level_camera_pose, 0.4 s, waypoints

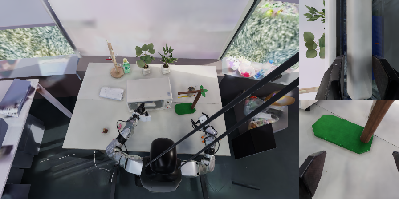R 324 1061 425, -32 39 86, 88 -21 42, 82. L -48 983 475, 40 27 88, 2 95 -30, 30. Camera 1137, -1 88 47, 100 1 0
R581765356468539586588479542082 L488746369540527588502595470030

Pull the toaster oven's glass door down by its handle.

L489747364541519589502598478025
